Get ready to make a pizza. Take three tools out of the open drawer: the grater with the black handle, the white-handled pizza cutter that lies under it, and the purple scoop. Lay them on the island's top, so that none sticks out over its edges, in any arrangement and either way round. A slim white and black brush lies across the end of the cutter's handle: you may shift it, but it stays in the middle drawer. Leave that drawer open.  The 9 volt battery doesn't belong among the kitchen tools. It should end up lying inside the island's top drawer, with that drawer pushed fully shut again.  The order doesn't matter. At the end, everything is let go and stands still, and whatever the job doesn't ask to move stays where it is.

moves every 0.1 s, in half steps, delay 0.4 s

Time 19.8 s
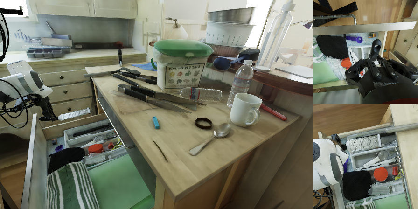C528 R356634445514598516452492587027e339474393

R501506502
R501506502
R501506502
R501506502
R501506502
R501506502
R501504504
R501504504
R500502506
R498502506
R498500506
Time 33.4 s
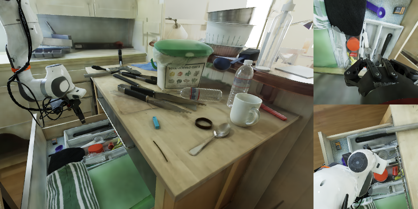C528 R398641446516598512436501577034e366481397

R510570507507502504500
R506560508507502504500
R501548511507502504500
R497540512507502506500
R494532513507502506500
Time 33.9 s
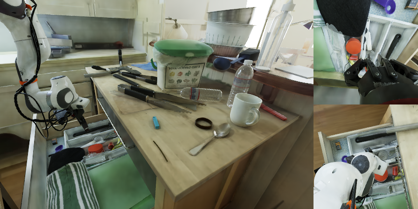C528 R402654444517598512436502576034e368493402

R493526510509502507500
R491524510509502507500
R489524509507502506500
R487526509507502506500
R487520511507502506500
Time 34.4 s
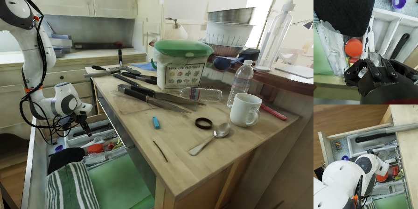C528 R404661444518598512435502576034e370500404

R485514510507502506500
R485510510507502506500
R485506510507502506500
R483504508507502506500
R483504508507502506500
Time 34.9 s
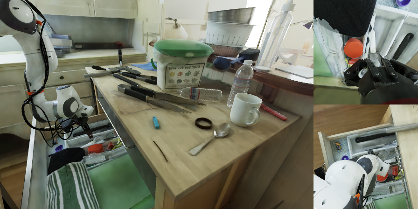C528 R405664443518598512435502576034e370503405

R486504506507502506500
R489504503505502505500
R493502502
hold
hold
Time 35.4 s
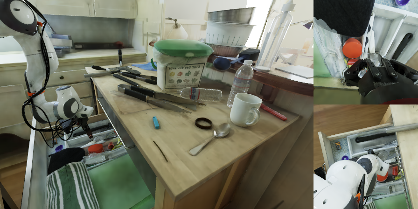C528 R404665444516598514435500576034e371504405

hold
hold
hold
hold
hold
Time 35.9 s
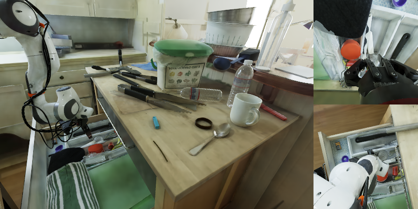C528 R403665445515598515436498577034e373505405

R504506501
R505512504
R512526508
R520538512
R523548513
R523554515
R516542511
R512540508
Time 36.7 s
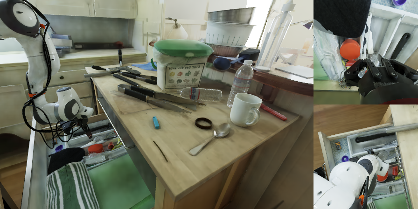C528 R404667446515598516436497577034e373507405

R509536507
R507530504
R505528504
R506526502
R506522500
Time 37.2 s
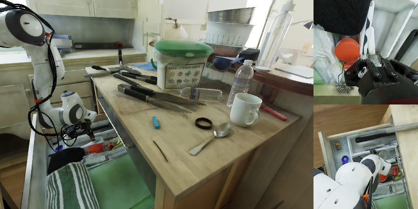C528 R407673447515597517436497577034e376513405

R504522499
R504522499
R504520499
R505518497
R505518495
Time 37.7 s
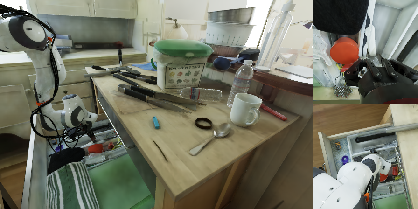C528 R407677448515597517436496577034e376517406

R506516493
R504514493
R505512491494502500500
R505510491494502500500
R505508491494502500500
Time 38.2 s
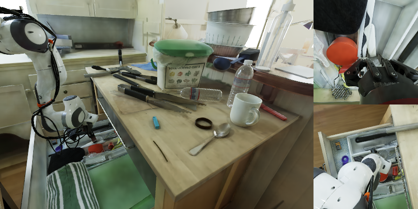C528 R407679449515597518436496576034e376519406

R505508491494502500500
R507506491
R507506491
R505504491
R505504491498500499465
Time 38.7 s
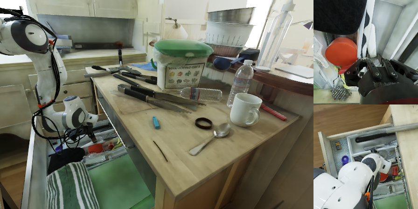C528 R407679449515597517436496577034e377520405

R505502491498500499465
R504502493498500499470
R502502494498498499474
R500502494498498499474
R500502494498498499474
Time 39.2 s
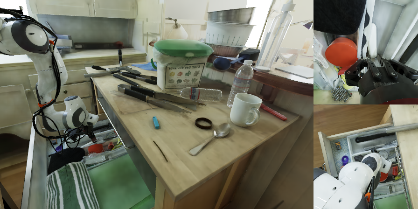C528 R407680449515598515436497577028e377520405

R500502494
R500502494
R500502494
R499502496
R499502496
R499502496
R499502496
R499502496
R499502496
R499502496
R499502496
R499502496
R499502496501504498490
R499502496501510498490
R497500495500520500490
R495500495499530498490
R493500494499538498490
R490498493499542498490
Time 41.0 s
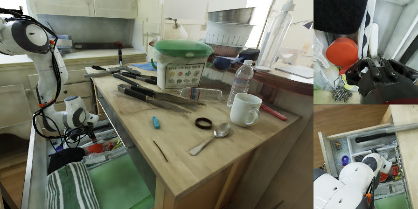C528 R408680449515598515437497577026e377519405

R490498493499536498490
R490498493499530498490
R490498493499520498490
R490498493498512499490
R490498493498506499490
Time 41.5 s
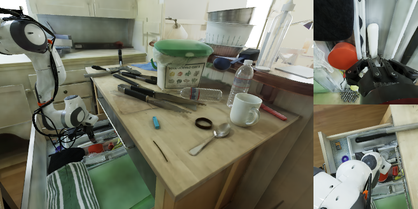C528 R408680449517598512454497589026e375519406

R490498493
R490498493498504499514
R490498493498504499514
R490498493498504499514
R491496495501504498506
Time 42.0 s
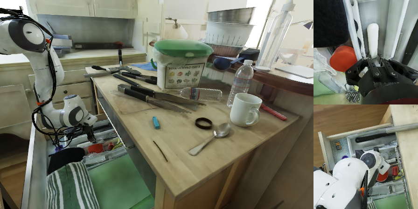C528 R408680449518598511459497591026e373519407

R496496493
R500496494
R503494497
R507494498
R507494498
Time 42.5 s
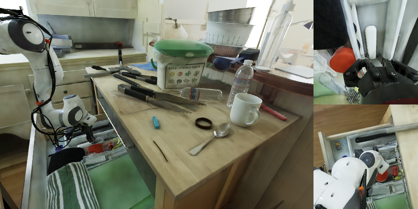C528 R406680448518598510460498592040e372519407

R506494500
R506496500
R506496500
R506496500
R506496500
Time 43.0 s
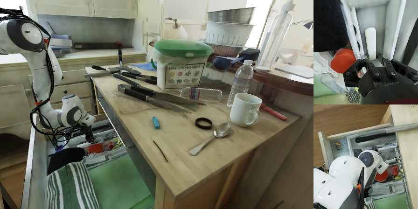C528 R406680448519598510461498592040e370519407

R506496500
R506496500
R506496500
R506496500
R506496500
R499496496497492503500
R494496492494486507500
R489496489492480508500
R483498485490478512500
R480498484488478513500
R478500481488478513500
R480502482489482511500
R481504484492486508500
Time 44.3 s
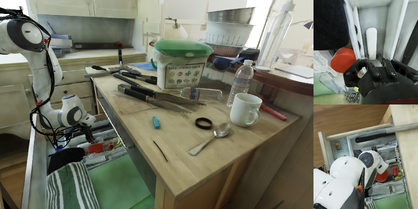C528 R405680448518598510457498590040e371519407

R485504486492490506500
R489504489494492507500
R493502490495492505500
R494502490495494505500
R496500491495494505500
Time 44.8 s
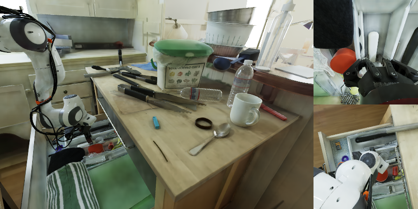C528 R403680446513599508450499587040e375518406

R496500493495494505500
R496500493495494505500
R496500493495494505500
R496500493495494505460
R496500493495494505460
R495500495495494505464
R495496505497492503474
R496496505499494504474
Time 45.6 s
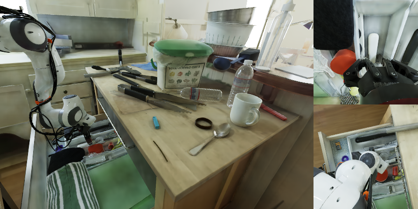C528 R402681446513599508450500587036e376517406

R498496506499496504474
R500498508
R500498508
R500498508
R500500508
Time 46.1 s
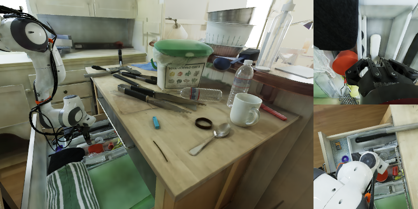C528 R402681444511599506448501585026e377517405

R500500508
R500500508
R500500508
R498500506
hold
hold
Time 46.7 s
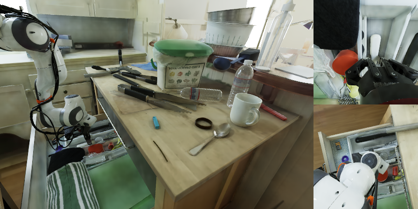C528 R402681444510599505448500585026e379517405

hold
hold
hold
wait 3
R501490498
R501480496
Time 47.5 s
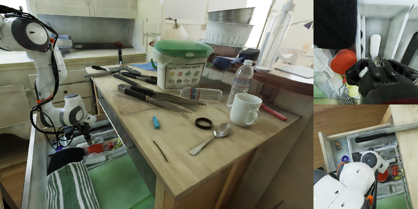C528 R401680445510599506447500585026e379516405

R499456496
R496430493
R491402487
R484382481
R475364477
R469352471
R462342466
R461338462
R465358463
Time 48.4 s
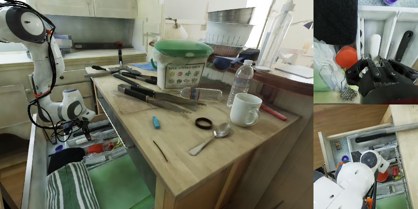C528 R401669446510599507447499585026e377505403

R471380463
R482420468
R491452473
R496474478e485472486
R499486483e488484492
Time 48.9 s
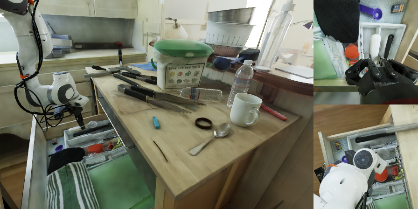C528 R395647445510599508447499585026e373486398

R501488488
R500488492
R503488497
R502490499
R502494501
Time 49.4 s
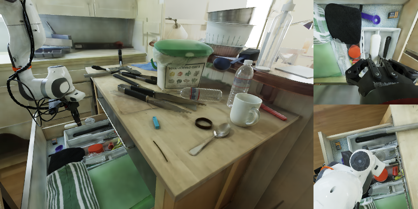C528 R393641442510599506448500585026e371478394

hold
hold
hold
hold
hold
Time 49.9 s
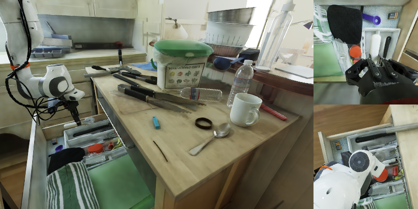C528 R393639441510599506448500585026e370477394

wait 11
R502484499500492500490
R505466497500484500490
R510430494500470500490
R516394488500460500490
R518366480500452500490
R518350474499448502490
R515346469499446502490
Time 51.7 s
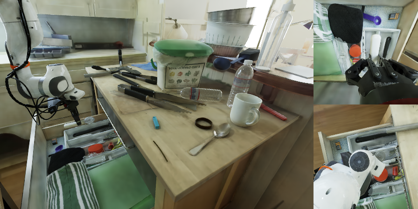C528 R394637442510599506443501582026e371474391

R514346466500444500490
R514352464500444500490
R512360464501446498490
R512368464501448498490
R512374466501450498490
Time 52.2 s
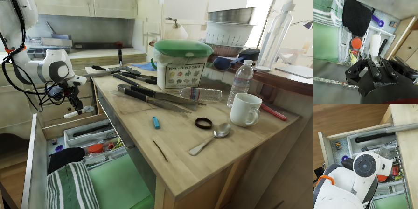C528 R397616442507599509421500561026e375460376

R515380469501452496490
R518382474501452496490
R526386480501450496490
R535390487501448496490
R550402499502448494490
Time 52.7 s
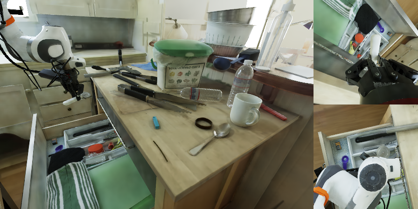C528 R400595439502599510406499535026e373448358

R561412513502448494490
R575430529503448497490
R584446540502448499490
R571466534502462499490
R577482544502466501490
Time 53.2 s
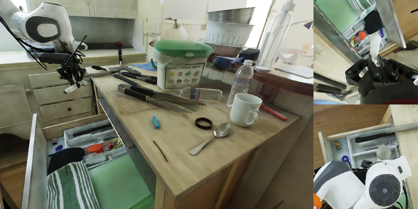C528 R404577438499599511400499503026e364443347

R579492551500464500490
R577496551500468500490
R589500554500466500490
R597504556499464498490
R587504547499470498490
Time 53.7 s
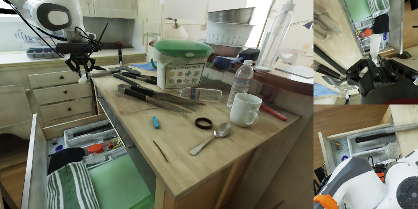C528 R415568443497599511404500473026e367443348

R583514546499474498490
R576520542499480498490
R566520533499484498490
R557526526499490496490
R550528520499494496490
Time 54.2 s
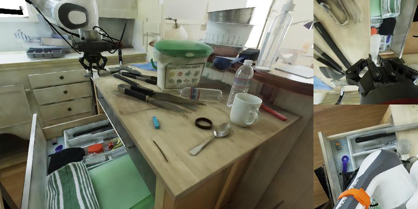C528 R427568451493599510411499454026e376448354

R545528517499496496490
R541524516
R538522513
R534520512
R533520509502498494490
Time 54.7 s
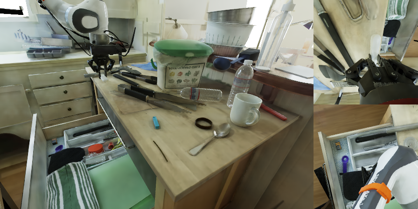C528 R433572455492599509414498449026e383452358

R531516509502498494490
R531516509502500492490
R531514509502500492490
R531510509504500493490
R528506510504500493490
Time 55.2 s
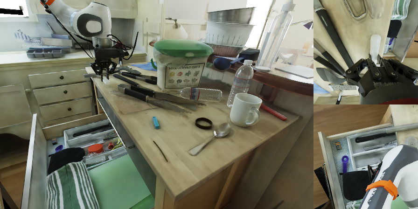C528 R434576456491599508415497448026e386454360

R528504510504500493490
R528504510505500491490
R528504510505500491516
R525504507504500493516
R515504504501502496516
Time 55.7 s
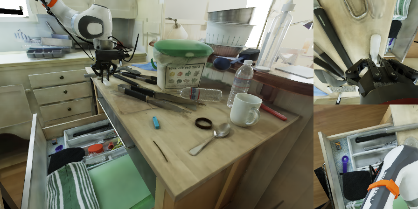C528 R434577456490599508415496448026e387455361

R508502502501502498508
hold
hold
hold
hold
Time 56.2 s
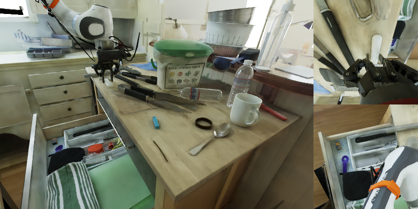C528 R438577457494599510415500447042e388455361

hold
hold
hold
hold
hold
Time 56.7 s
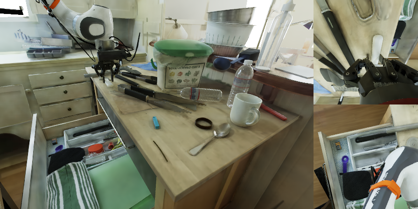C528 R438577457494599510415500447042e388456361

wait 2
R499484498
R501466496
R496442491501500498500
R492420485500500494500
R466432474500504484500
R442454463501506473500
R421484455501508465500
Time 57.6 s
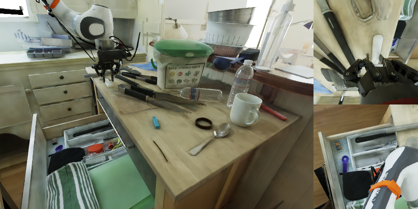C528 R439576458495599510415501448042e387455361

R410506452503510459500
R414512451505510460500
R425512450506510462500
R439508452508510465500
R446506456507510467500
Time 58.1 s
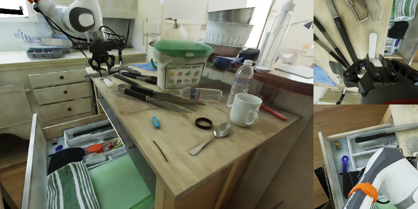C528 R432570457512599512414516451042e378449356

R452506462507510467500
R457508467507510469500
R462514473507510469500
R470518475507510467500
R480528476504512462490
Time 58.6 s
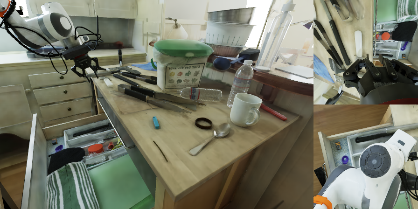C528 R420574452533593513418535455042e370446354

R486538482503514459490
R498558493502516455494
R506576502501516452500
R512560510500512463500
R520566518499512465500
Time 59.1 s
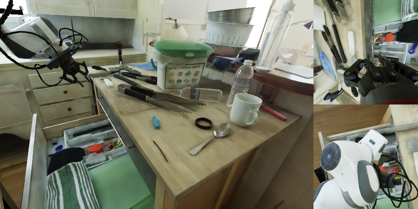C528 R411580448554582516427556461031e367447357

R531570523500512463500
R544568523501510465500
R550572520500508471500
R561562519499506481500
R568548517499506487500
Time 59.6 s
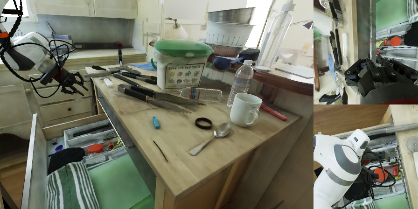C528 R411592447573567512439572466032e369454370

R558526514499504489500
R553516511500504492500
R545512508500502494500
R542510505500502494500
R538510504
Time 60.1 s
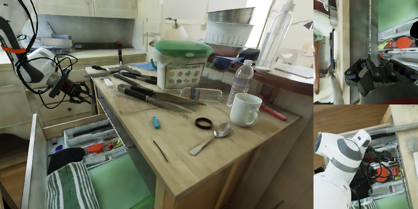C528 R418605449579560510446577467032e372463382

R534510503
R532510503
R530510504
R531510502
R528508504
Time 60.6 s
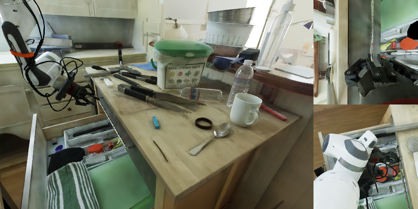C528 R423607450580559510447578468032e374467384

R524506503
R518502501
R516500502
R514498502
R514498502500502500468
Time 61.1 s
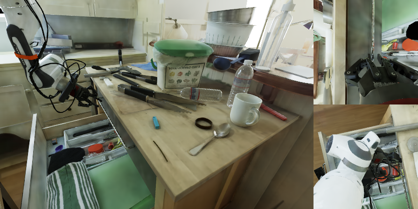C528 R426609451581558510447579468032e375469386

R510500501500502500468
R506500500498500499472
R502502499498500499483
R502500499498500499489
R502500499498500499489
